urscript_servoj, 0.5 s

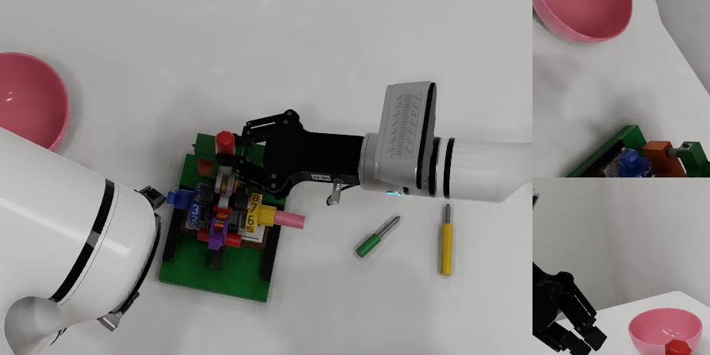R joints 30 112 85 46 -69 66 261, 400 19 190, 25 94 -25, 95 -29 -11, 18. L joints -119 -104 65 -129 25 75 -98, 344 107 188, 55 -34 -76, 52 -57 64, 26. Camera 102 9 1035, 30 -3 -95, -9 -100 0
servoj([0.5243, 1.9521, 1.4859, 0.8032, -1.1988, 1.1498, 4.5539]) # right
rq_move(182) # right
servoj([-2.0842, -1.8220, 1.1297, -2.2498, 0.4302, 1.3011, -1.7153]) # left
rq_move(148) # left

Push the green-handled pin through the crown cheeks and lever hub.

rq_move(255) # right
servoj([-1.8834, -1.5456, 0.8504, -2.2272, 0.3724, 1.1228, -2.2413]) # left
rq_move(147) # left
